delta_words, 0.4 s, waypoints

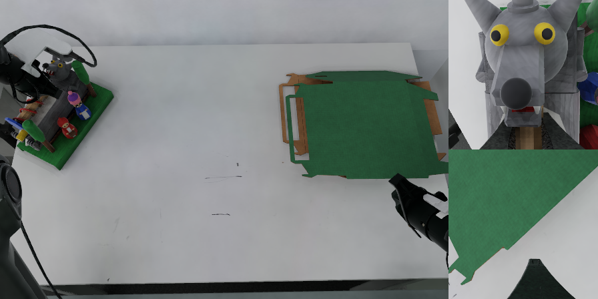R 296 674 221, -11 76 64, 66 53 -53, 0. L -399 726 483, 3 95 31, 89 12 -45, 18. Camera 850, -1 91 42, 100 1 0

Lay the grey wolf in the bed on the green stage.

L down 2 away 1 tipleft 1 close 18
